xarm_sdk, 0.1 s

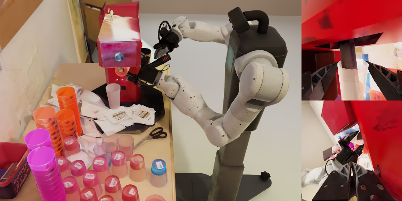R 347 -247 295, 51 82 -24, 74 -57 -35, 0. L 492 -155 318, 91 -19 36, 37 6 -93, 71. Camera 325 980 965, 3 -80 -60, -100 -4 0
right.set_servo_cartesian([346.6, -246.5, 294.7, -124.5, -64.5, 0.0])
right.set_gripper_position(0)
left.set_servo_cartesian([492.3, -155.2, 318.4, -69.0, 7.1, -99.1])
left.set_gripper_position(759)

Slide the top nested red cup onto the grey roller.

right.set_servo_cartesian([346.7, -246.8, 294.7, -124.8, -64.5, 0.3])
left.set_servo_cartesian([492.4, -160.2, 317.3, -69.0, 8.0, -99.1])
left.set_gripper_position(645)
